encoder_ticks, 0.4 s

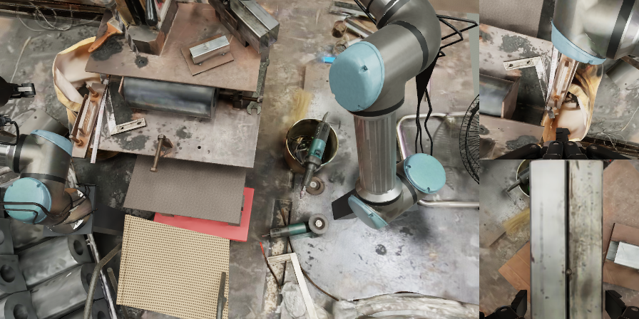R joints 119 -55 51 -87 -90 -6, 579 -72 283, 0 0 -100, -57 82 0, 88. L joints -6 -153 118 -52 -62 -98, 253 493 353, 47 1 -88, -3 100 -1, 0. Camera -186 -29 1035, 31 -1 -95, -7 -100 -1
3402,1423,2633,1063,1025,1983,88,1984,305,3393,1461,1340,931,0

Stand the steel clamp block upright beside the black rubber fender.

3402,1422,2647,1050,1025,1984,47,1984,305,3393,1461,1340,931,0
